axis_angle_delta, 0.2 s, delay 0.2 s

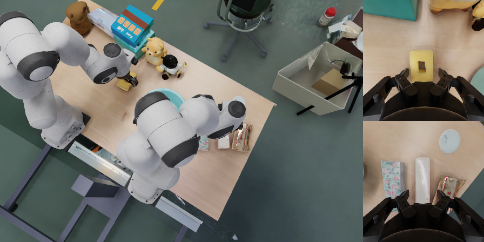R 331 -437 64, 0 -1 -100, 51 -86 1, 80. L 306 110 34, 0 0 -100, 0 -100 0, 85. Camera -48 -416 1468, 21 12 -97, 51 -86 0

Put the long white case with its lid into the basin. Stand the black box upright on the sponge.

right position: 0.0 0.0 0.0; gripper: 8.0
left position: -0.4 -1.4 6.4; rotation: 0.16 -0.11 -0.98 0.4
